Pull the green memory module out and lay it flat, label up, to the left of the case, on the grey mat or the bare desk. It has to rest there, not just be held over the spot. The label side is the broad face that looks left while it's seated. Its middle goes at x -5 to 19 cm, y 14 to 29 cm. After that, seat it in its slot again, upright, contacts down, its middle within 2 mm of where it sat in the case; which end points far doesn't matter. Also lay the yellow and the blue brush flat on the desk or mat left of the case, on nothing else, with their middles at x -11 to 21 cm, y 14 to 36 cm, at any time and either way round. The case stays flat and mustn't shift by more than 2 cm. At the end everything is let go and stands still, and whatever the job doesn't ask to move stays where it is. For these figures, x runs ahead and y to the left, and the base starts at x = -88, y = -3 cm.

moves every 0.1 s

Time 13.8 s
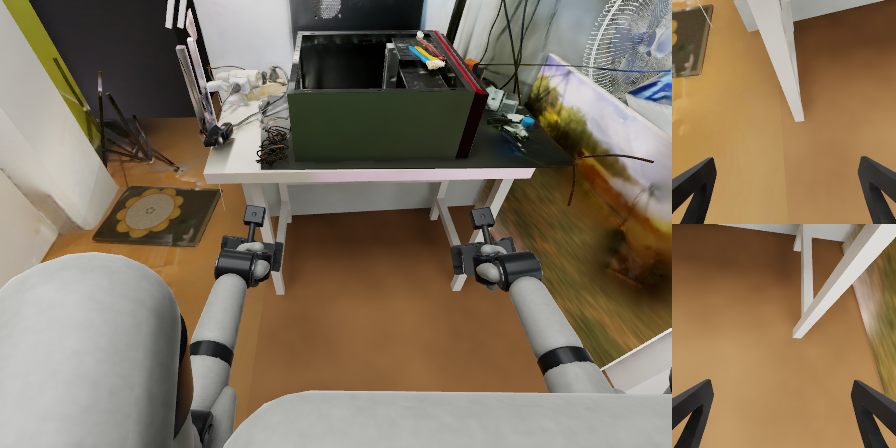C546 R586660380510569572598481504089e578603265 L452661383492568573599516496089e459604267

R500493500e500493500 L500493500e500493500 B500500498
R499488499e500486499 L499486500e500486500
R499482498e500481499 L499480500e500480500
R499480499e500479499 L500479500e500479500
R499480499e500479499 L500479500e500478500
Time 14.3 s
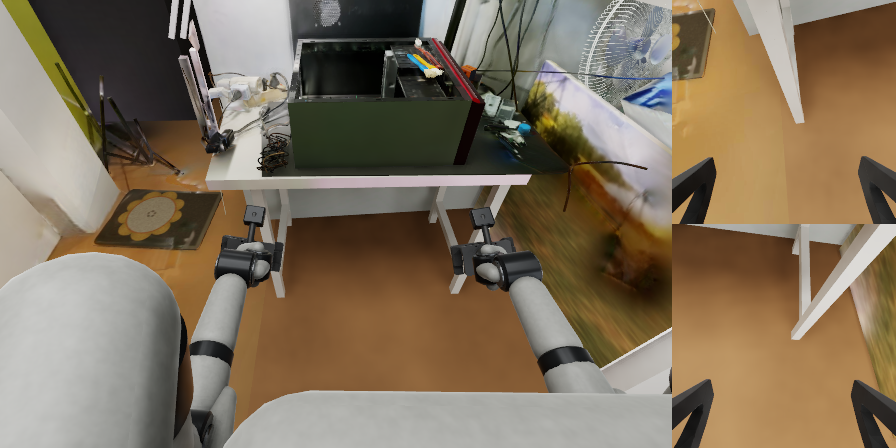C546 R585658383510569572598481504089e577601268 L451658386491568573599516496089e458601270

R499479499e500479499 L499479500e500478500
R499479499e500479499 L500478500e500478500
R499480499e500479499 L500478500e500479500
R500480499e501479499 L499478500e500479500
R500480499e501479499 L500479500e500478500
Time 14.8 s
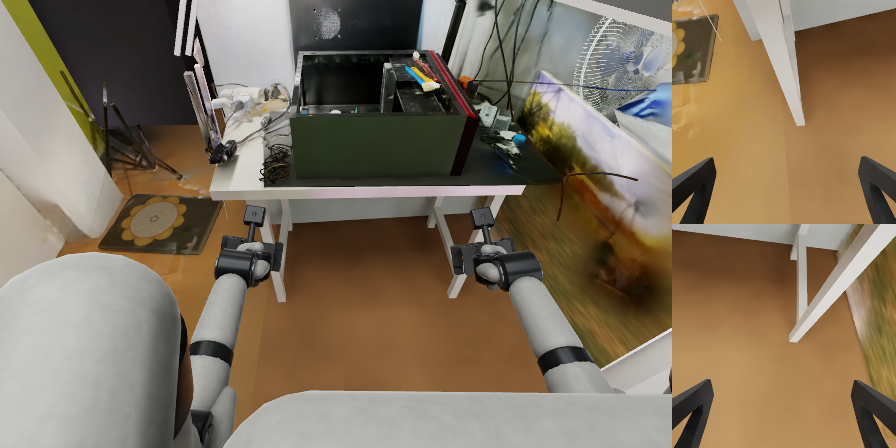C546 R585662380510569572598481504089e576606265 L450663383492568573599516496089e457606267

R499480499e500478499 L500479500e500478500
R499480499e500479499 L499478500e500478500
R499480499e500479499 L500478500e500478500
R499480499e500479499 L500479500e500478500
R499479499e500479499 L500479500e500478500
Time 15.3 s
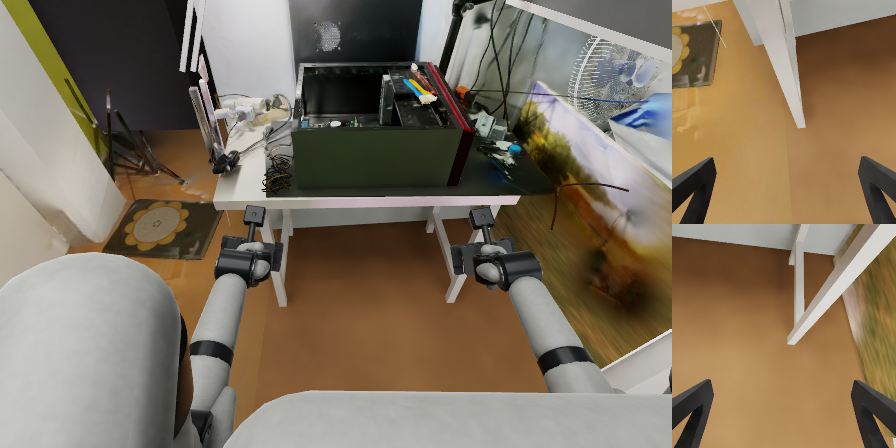C546 R586659380511569572598481503089e576603265 L452660385493568573598516495089e457603269

R499480499e500479499 L500478500e501478500
R499480499e500479499 L500478500e500479500
R499479499e501479499 L500479500e500478500
R499480498e501479499 L499479500e500478500
R500480499e500479499 L499478500e500478500
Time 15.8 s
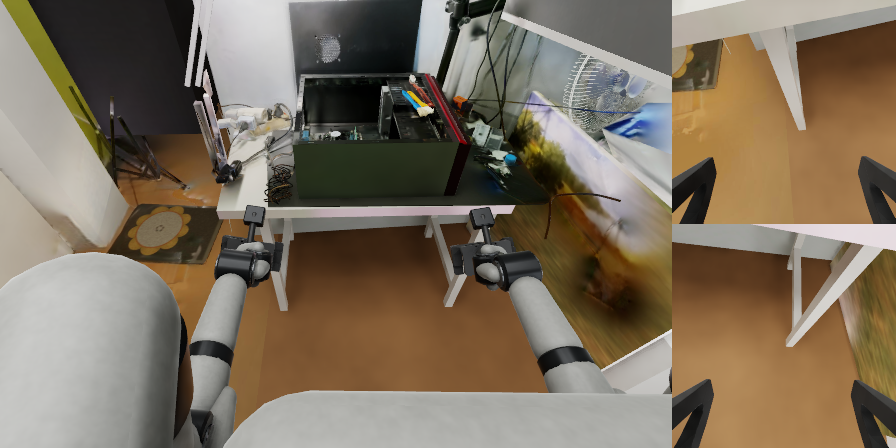C546 R585660380510569572598481505089e578604265 L451660382491568573599516497089e459604266

R500480499e500479499 L500478500e500478500
R499480499e500479499 L500479500e500478500
R499480499e500479499 L499479500e500478500
R499480499e500479499 L500478500e500478500
R499479499e500479499 L500478500e500479500
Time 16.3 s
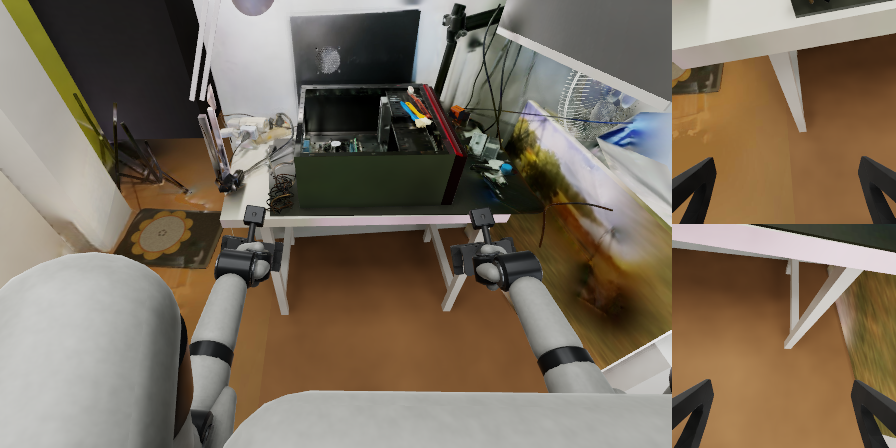C546 R583660380510569572598481505089e575603265 L449660382491568573599516497089e456603266

R499479499e500479499 L500478500e500479500
R500480499e500478500 L499479500e500478500
R500480499e500478500 L499479500e500478500
R500479500e500478500 L500478501e500478500
R499478500e500479500 L500479500e500479500
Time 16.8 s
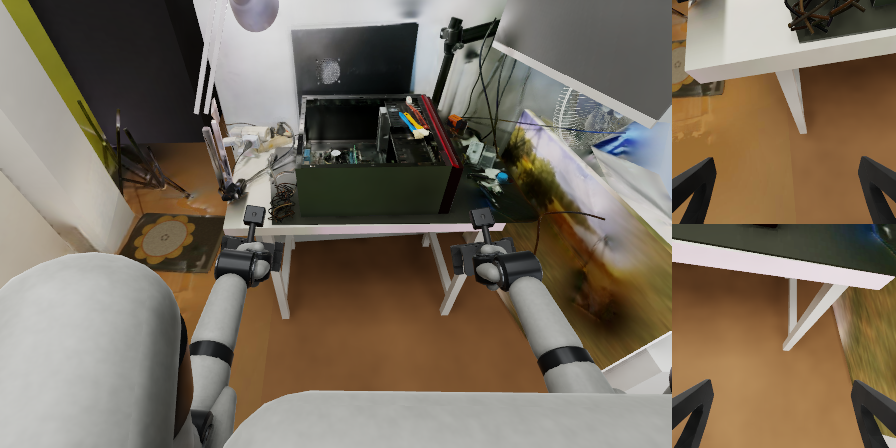C546 R582663380510569572598481504089e573607265 L448664384492568573599516496089e455607268

R499479499e500479499 L499479499e500479500
R500480499e500479499 L500479500e500479500
R500479499e500478500 L500479500e500478500
R499479500e500478500 L499478500e500478500
R500479500e500478500 L499478500e500478500
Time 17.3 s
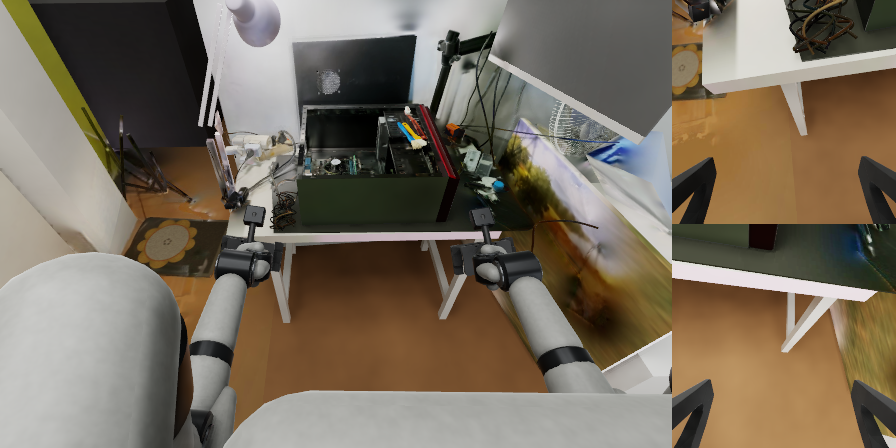C546 R579659382510569572598481505089e571603266 L444660383491568573599516497089e453603267

R500479499e500479499 L500479500e500479500
R499479499e500479499 L500479500e500479500
R500479499e500479500 L500478500e500479500
R500479500e500478500 L500478500e500478500
R500479500e500478500 L500479500e500478500
